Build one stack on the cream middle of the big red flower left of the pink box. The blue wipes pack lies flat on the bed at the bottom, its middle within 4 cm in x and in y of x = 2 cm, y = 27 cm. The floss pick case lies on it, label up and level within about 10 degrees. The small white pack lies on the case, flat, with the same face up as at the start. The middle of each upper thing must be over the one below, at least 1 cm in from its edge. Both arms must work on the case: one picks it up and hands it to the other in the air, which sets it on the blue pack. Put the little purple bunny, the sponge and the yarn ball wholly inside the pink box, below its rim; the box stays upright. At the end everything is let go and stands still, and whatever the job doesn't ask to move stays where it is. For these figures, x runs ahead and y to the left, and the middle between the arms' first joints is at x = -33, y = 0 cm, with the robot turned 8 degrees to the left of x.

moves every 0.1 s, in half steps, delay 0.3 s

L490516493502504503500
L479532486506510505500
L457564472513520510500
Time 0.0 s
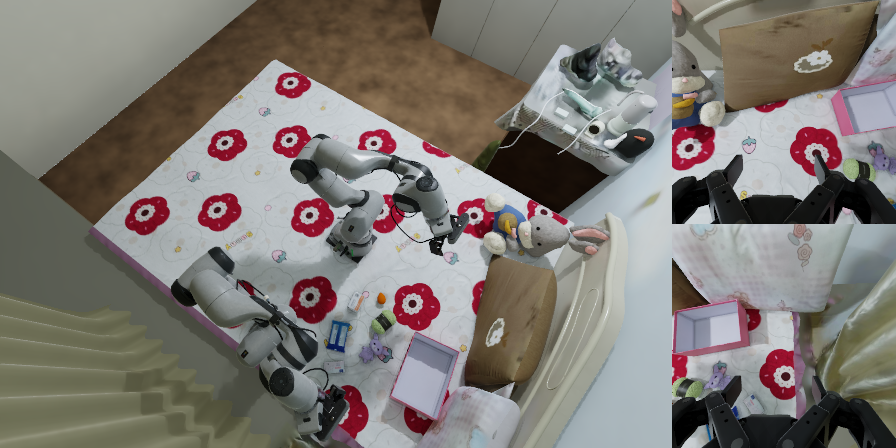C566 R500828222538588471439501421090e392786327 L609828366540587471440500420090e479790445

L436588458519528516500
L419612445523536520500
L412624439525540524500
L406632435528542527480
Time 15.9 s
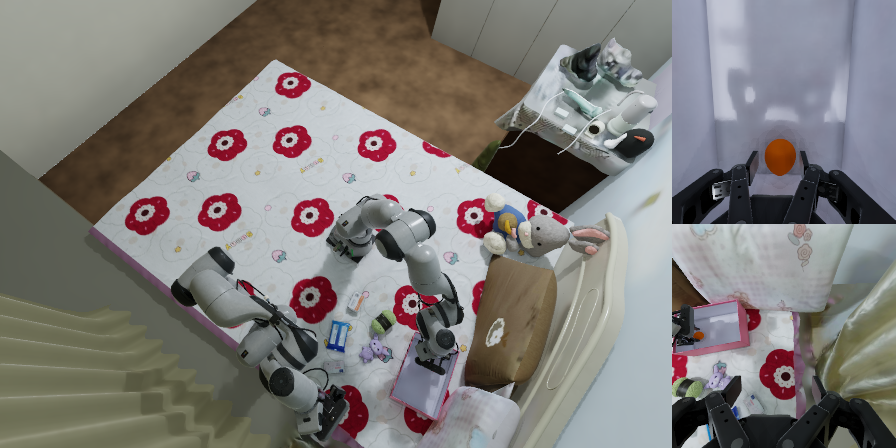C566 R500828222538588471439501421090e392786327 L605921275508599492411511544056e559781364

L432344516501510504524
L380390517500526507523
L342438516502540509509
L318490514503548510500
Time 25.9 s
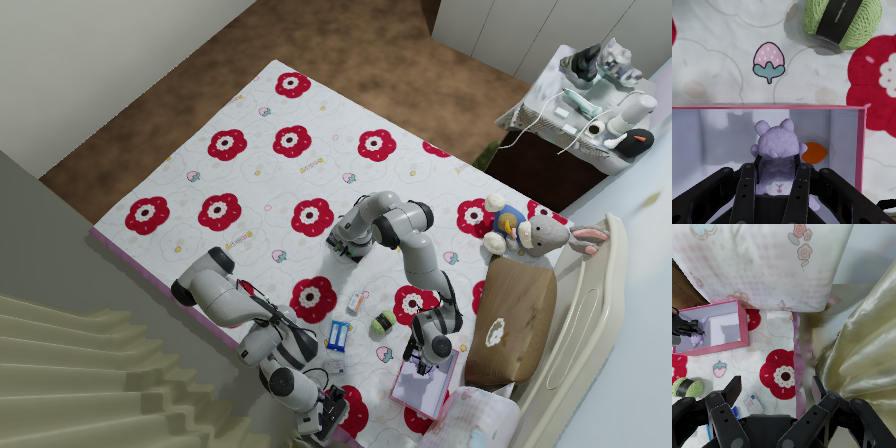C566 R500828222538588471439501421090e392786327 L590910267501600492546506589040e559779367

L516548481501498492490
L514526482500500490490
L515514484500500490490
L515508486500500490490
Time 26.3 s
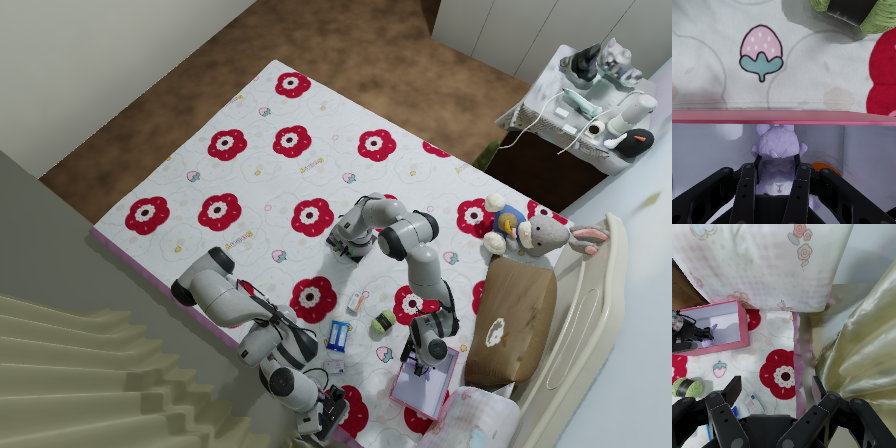C566 R500828222538588471439501421090e392786327 L590921266501600493545506589040e563785362

L514506489501500492490
L513506490500500493490
L513508490501500492490
L510508493500498493527
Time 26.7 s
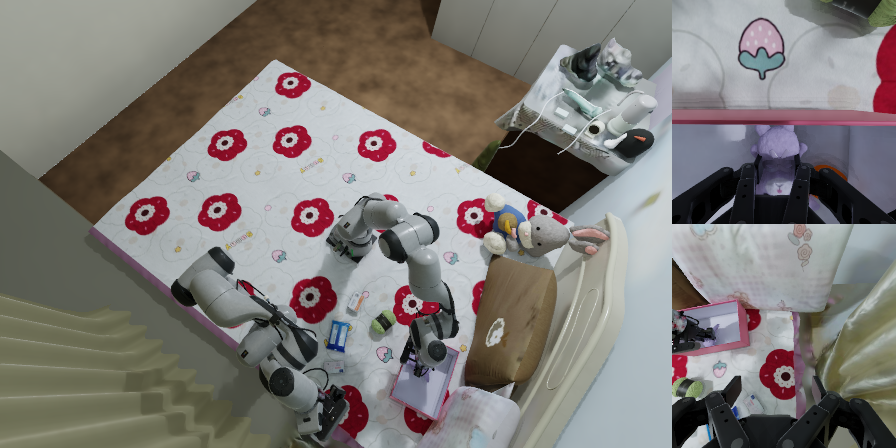C566 R500828222538588471439501421090e392786327 L590922266501600493545506589040e563786361

L504508492499498496527
L501506494499500498527
L502502499500500500519
L503500500500500500506
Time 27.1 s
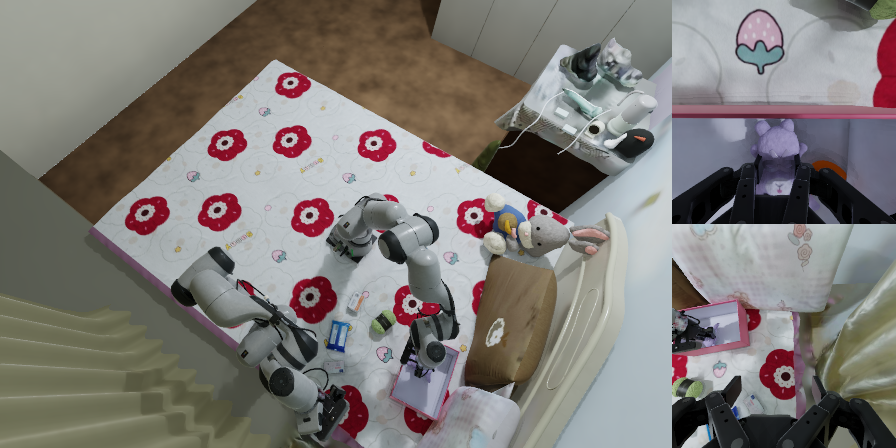C566 R500828222538588471439501421090e392786327 L592923265504600493545504589047e563786360

L504498502
hold
hold
hold
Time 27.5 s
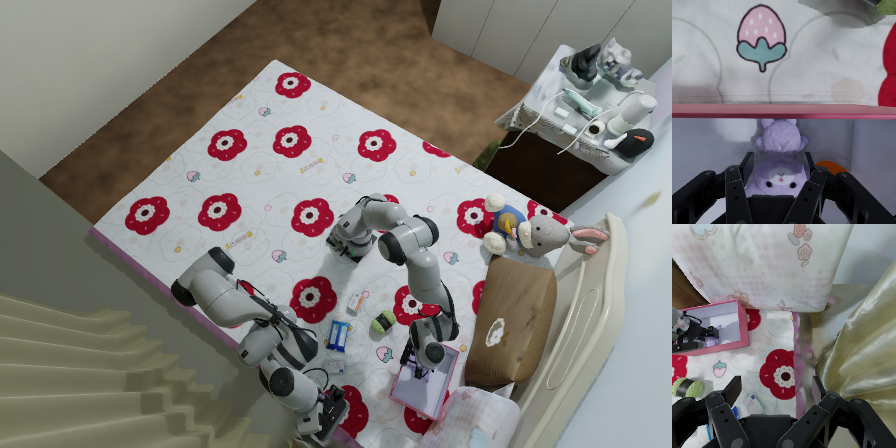C566 R500828222538588471439501421090e392786327 L592923264505600493545504589067e563787360

L498480504
L498460504
L496416508
L491374514
L467344530502496503523
L442330543502492503523
L410368557502468506522
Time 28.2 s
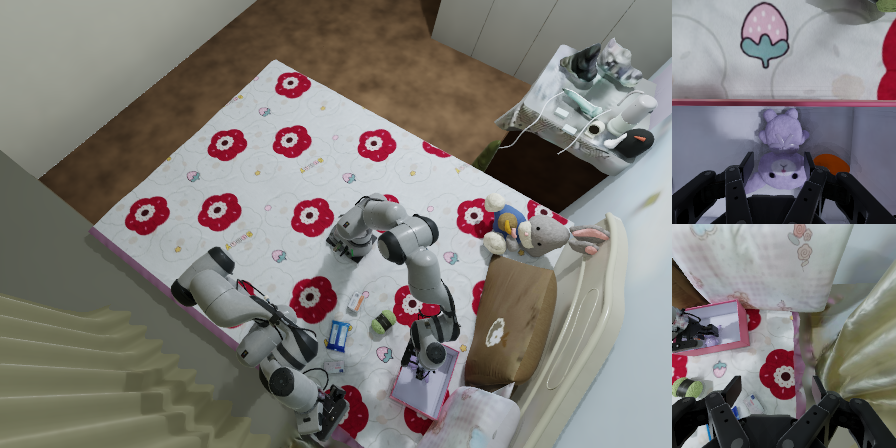C566 R500828222538588471439501421090e392786327 L593918263506600492545504589067e561784362

L386412568503446508508
L360466577504426509500
L344500579504418509500
L336518578504416509500
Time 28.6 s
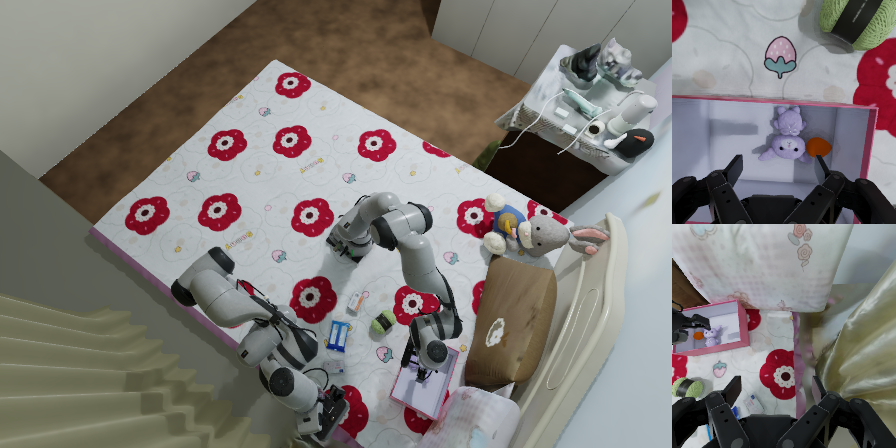C566 R500828222538588471439501421090e392786327 L586896265507599493533505594089e553775370

L335520576503414510500
L339518575502414509500
L343514575499414508500
L346512575498414507500
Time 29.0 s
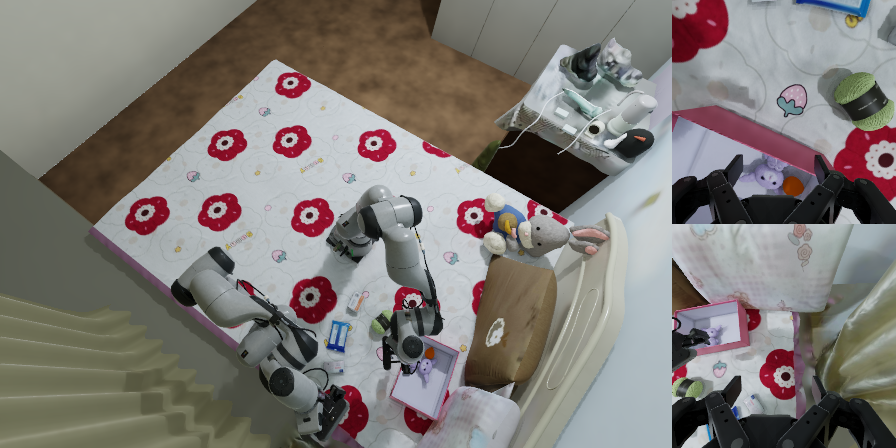C566 R500828222538588471439501421090e392786327 L564899273507600498490503600089e544770374

L348512574498414507500
L348512574498412507500
L349512573498412507500
L352512573498412507500
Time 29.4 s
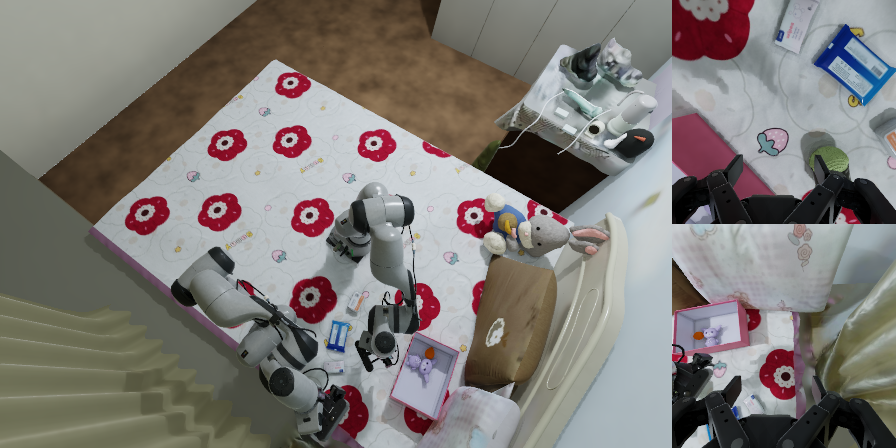C566 R500828222538588471439501421090e392786327 L538904281505600501443502582089e536768377

L354512572498414507500
L372518566496420505500
L390524560496428505500
L430532547498448504500
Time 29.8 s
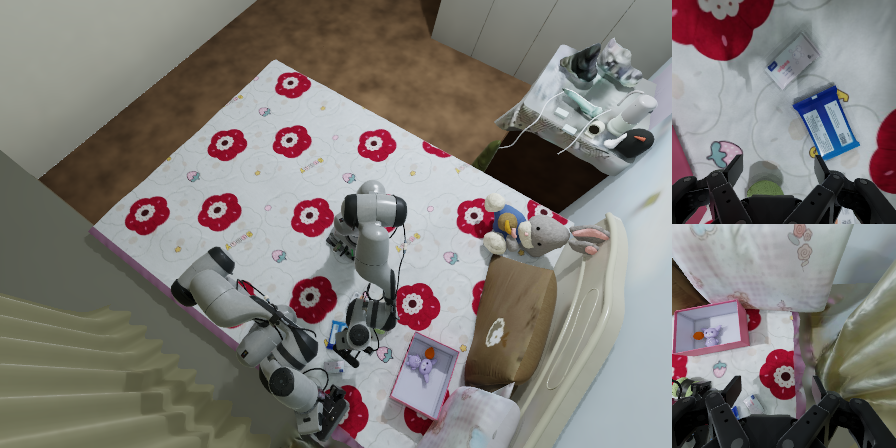C566 R500828222538588471439501421090e392786327 L517908288502600502416501554089e531767378

L462538533498466504500
L488530521500482503500
L500522513500490503500
L503514508
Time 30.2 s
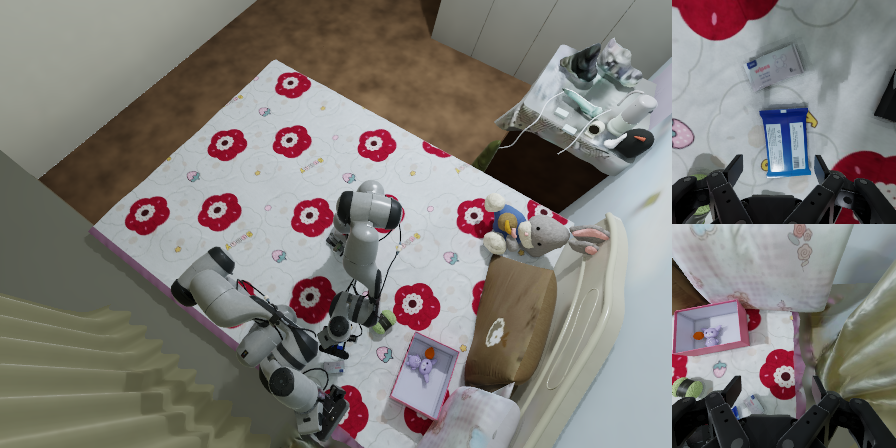C566 R500828222538588471439501421090e392786327 L503912294501600500404501527089e528767378

L502508506
L503506508
L503504508
L503504508
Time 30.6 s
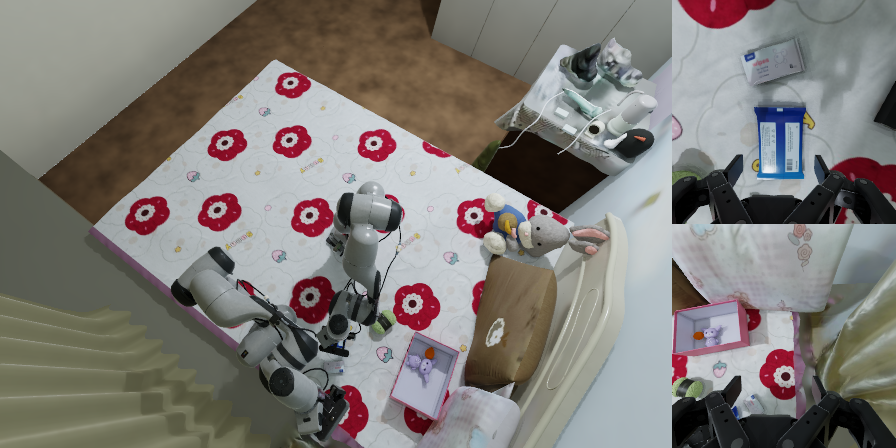C566 R500828222538588471439501421090e392786327 L503914295500600500403500523089e528768377

L502504506
L502502503
hold
hold
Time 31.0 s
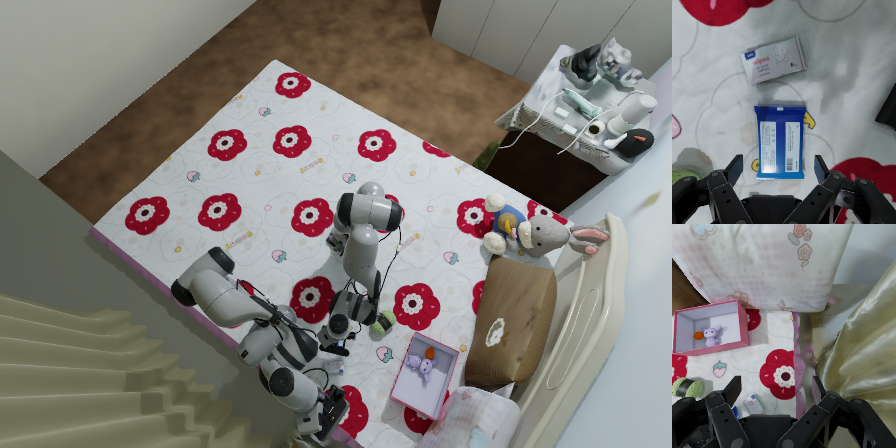C566 R500828222538588471439501421090e392786327 L503915295500600500403500522089e528768377

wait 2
L500514500
L500530500
L498550501
L496568501
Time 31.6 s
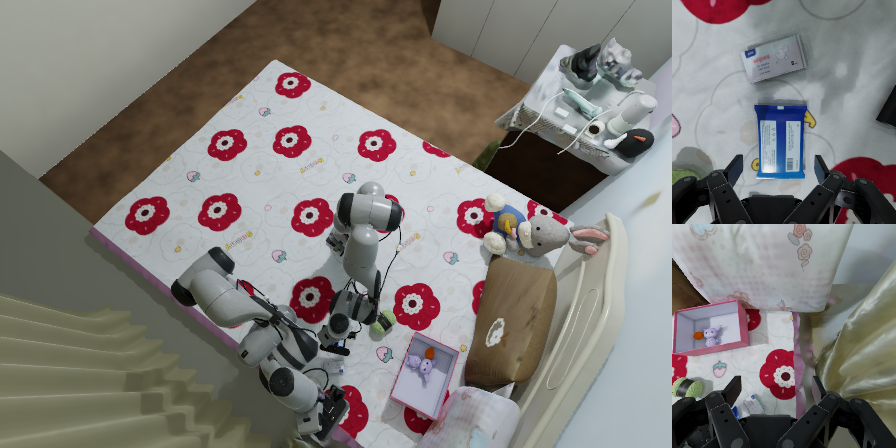C566 R500828222538588471439501421090e392786327 L503915295500600499403500522089e529768375

L493574500
L492574499
L492562496
L491548492
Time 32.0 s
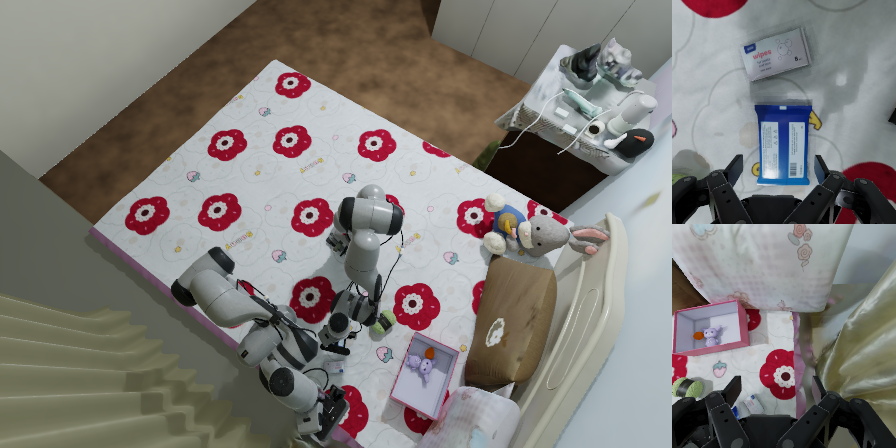C566 R500828222538588471439501421090e392786327 L504922296501600499403501522089e530770371

L493528488
L494514485
L495504486
L496500488
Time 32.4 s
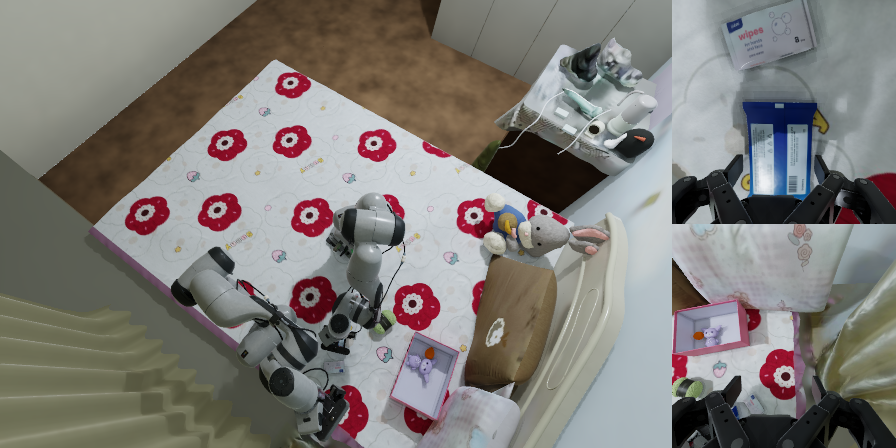C566 R500828222538588471439501421090e392786327 L504930297500600500403500522089e531774365

L497502490
L498502491
L497502492
L496504495
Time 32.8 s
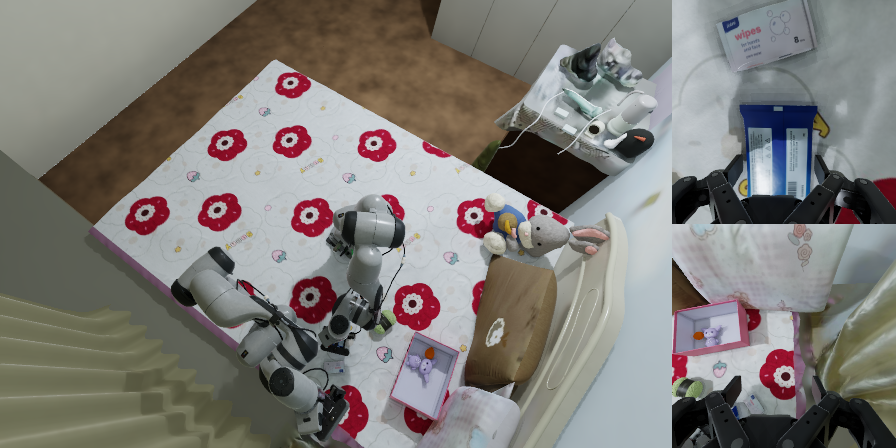C566 R500828222538588471439501421090e392786327 L503931296500600500403500522089e531775364

L499504498
hold
L501502502502500499460
L501500502502500499460
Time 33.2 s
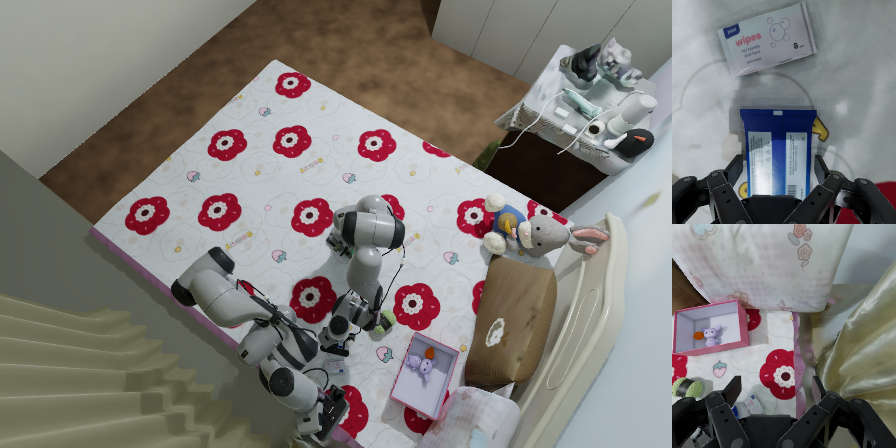C566 R500828222538588471439501421090e392786327 L503931295499600499403500522089e531775363

L501498502502500499460
L502502506503498500460
L502500503500498500460
L502500503500498500460
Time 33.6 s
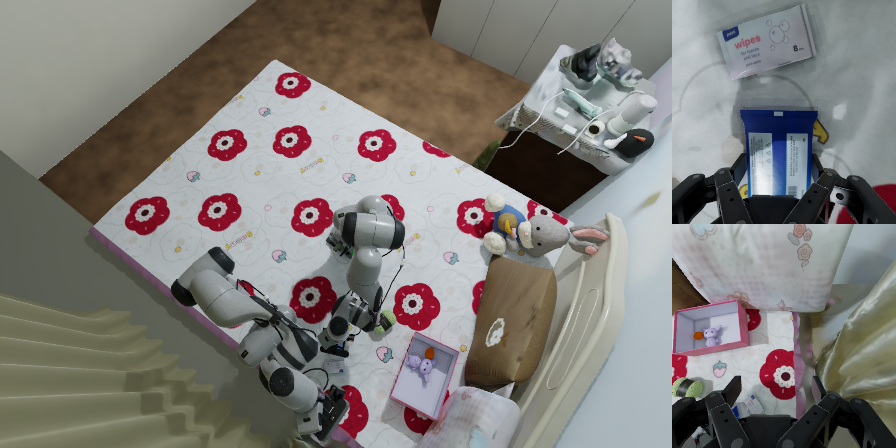C566 R500828222538588471439501421090e392786327 L503931295500600500403500522080e531775363

hold
hold
hold
hold
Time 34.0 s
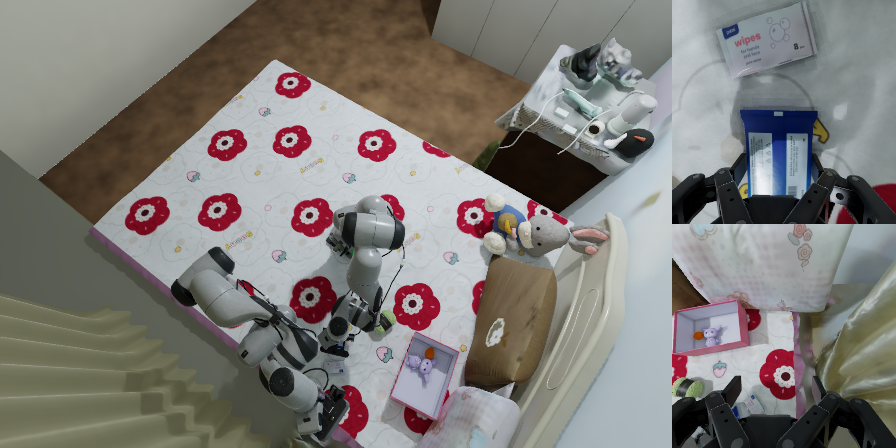C566 R500828222538588471439501421090e392786327 L503931295500600500402500522080e531775364

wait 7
L502478503
L504456505
L531418514500502500490
L556382525500506500490
L608380547497512500490
L650396570495514496490
L675422591494516495490
L680444600495516496490
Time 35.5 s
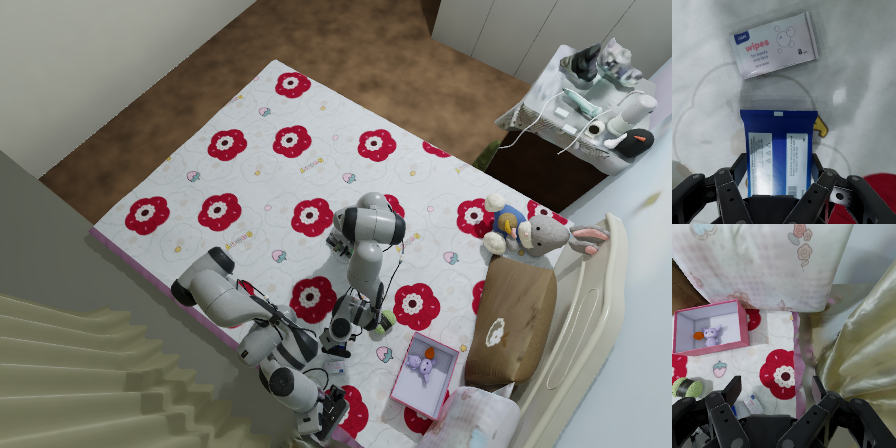C566 R500828222538588471439501421090e392786327 L507922295499600502403498523080e531771371

L677454600493516498490
L672458593493516498490
L670458587492518499490
L667458583492518499490
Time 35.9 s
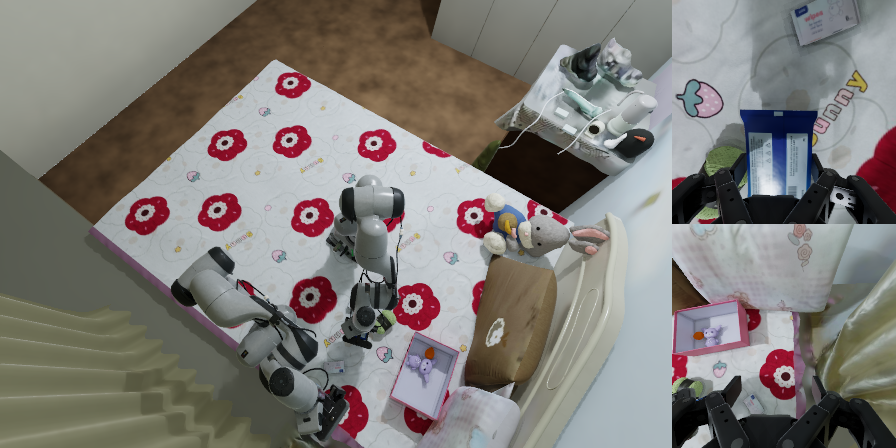C566 R500828222538588471439501421090e392786327 L537914308500600502405499532080e531764388

L664458582492516499490
L663458581492516499490
L661468582492518499490
L658478581493520498490
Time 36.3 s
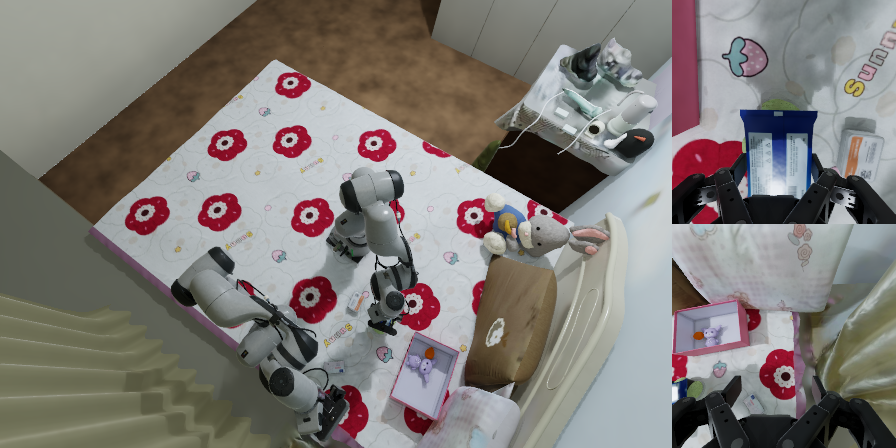C566 R500828222538588471439501421090e392786327 L561911318501600500408500539080e531763395

L629524569493518498490
L600564550495516496490
L556582525496512498490
L527590510499510498490
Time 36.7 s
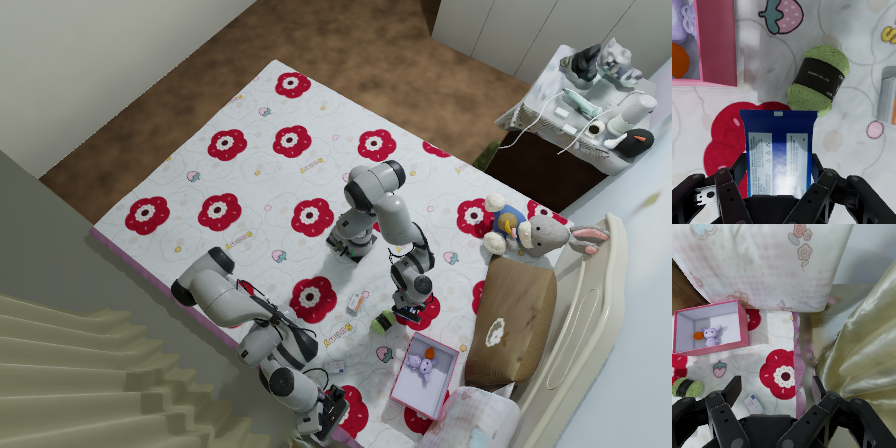C566 R500828222538588471439501421090e392786327 L585909330500600498411501545080e536763398

L511566502500508500490
L510534497499506498490
L512508493499506498490
L514492492496506498490
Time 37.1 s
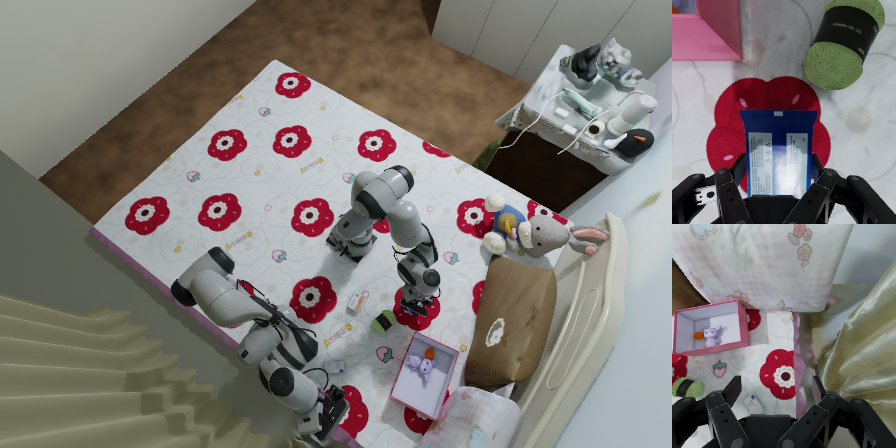C566 R500828222538588471439501421090e392786327 L591921334500600497412502547080e543764392

L511488494495506496490
L509490498496506498490
L507492500
L504492502
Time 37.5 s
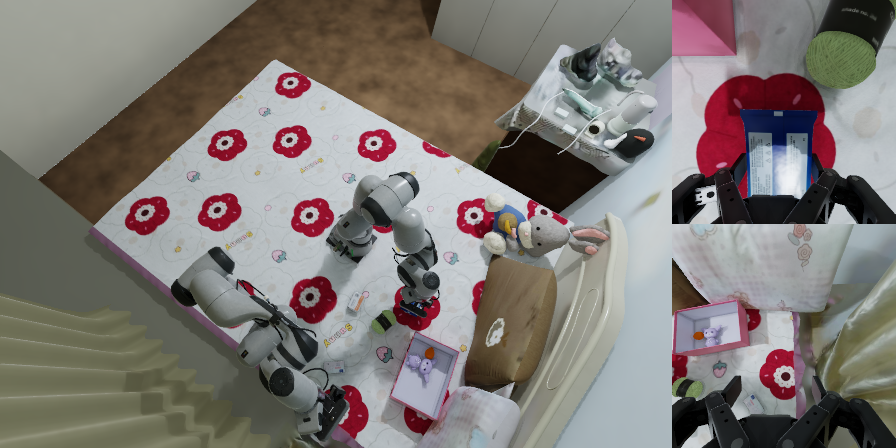C566 R500828222538588471439501421090e392786327 L592923333500600497413501548080e546766388

L503492500
L499492498
L496494498
L494494499
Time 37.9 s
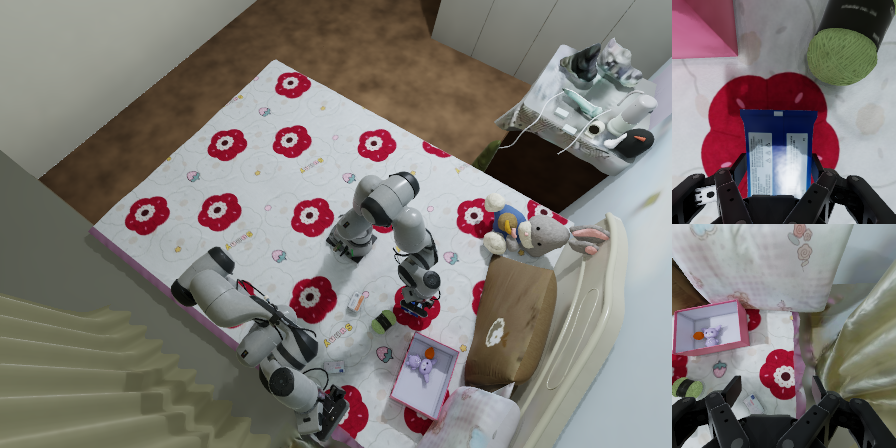C566 R500828222538588471439501421090e392786327 L593922333501600497414502550080e546766389

L494496499
L495496504
L495498504
L495500506
